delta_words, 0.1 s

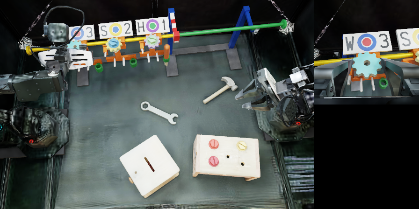R 246 742 306, -77 62 -13, 61 68 -40, 37. L -278 705 487, -3 51 86, 100 2 2, 50. Camera 1003, -2 93 37, 100 2 0

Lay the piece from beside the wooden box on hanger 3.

R left 1 down 2 near 1 tipright 1 open 1 L right 3 up 4 away 1 tipright 1 open 14
